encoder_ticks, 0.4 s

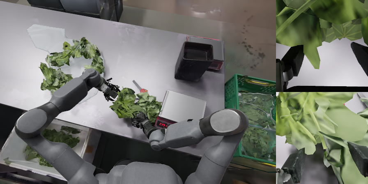R joints -118 -75 74 131 127 18 44, 406 91 82, 60 49 -63, 68 -73 7, 67. L joints -67 -43 111 -88 -37 -19 58, 520 239 98, 8 -36 -93, -81 53 -27, 70. Camera 103 37 1076, 43 5 -90, 12 -99 0
708,1191,2893,3544,3494,2255,2548,67,1288,1560,3306,1052,1632,1827,2705,70

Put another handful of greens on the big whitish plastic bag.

619,1179,2880,3508,3429,2270,2574,49,1339,1557,3307,1054,1664,1827,2650,70
